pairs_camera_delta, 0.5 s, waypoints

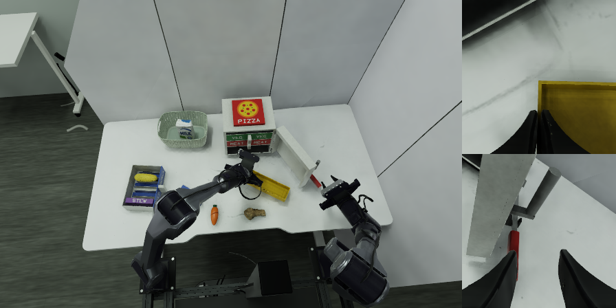R 350 100 952, -21 -53 82, 78 -60 -19, 34. L 60 83 1071, 17 7 98, 89 42 -18, 3. Camera 1038, -2 -48 -88

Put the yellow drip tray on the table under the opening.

R: position x=+9 y=+30 z=+47 rotation rx=-15.0 ry=-19.3 rz=+8.6 grip=-1 | L: position x=-70 y=-26 z=+18 rotation rx=+11.7 ry=-9.1 rz=-27.6 grip=-3
